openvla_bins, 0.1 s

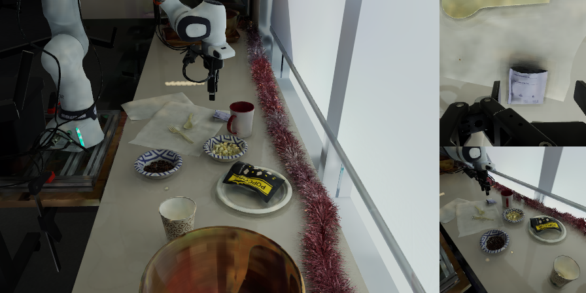R -25 -197 1524, -1 85 53, 11 -52 84, 77. Camera 738, 0 -85 -53

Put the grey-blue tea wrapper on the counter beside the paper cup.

128 130 129 128 128 128 226
